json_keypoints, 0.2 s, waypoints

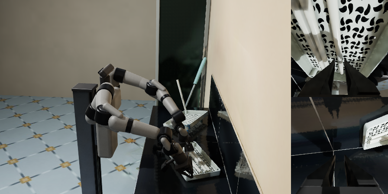R 541 -392 124, 52 8 -85, 1 99 11, 25. L 500 -40 32, 4 13 -99, -91 -41 -9, 25. Base. Camera 501 -1551 925, -14 93 -34, 99 15 0
{"right": {"points": [479.3, -401.9, 226.5, 541.1, -414.2, 121.9, 541.6, -369.4, 126.7]}, "left": {"points": [495.6, -56.1, 151.2, 479.7, -49.3, 30.3, 520.8, -30.9, 34.4]}, "base": [0.0, 0.0, 0.000]}

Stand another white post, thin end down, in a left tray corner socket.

{"right": {"points": [479.3, -402.0, 226.5, 541.1, -414.3, 121.9, 541.6, -369.6, 126.6]}, "left": {"points": [501.1, -51.7, 158.6, 481.8, -46.9, 37.3, 530.2, -24.2, 42.3]}}
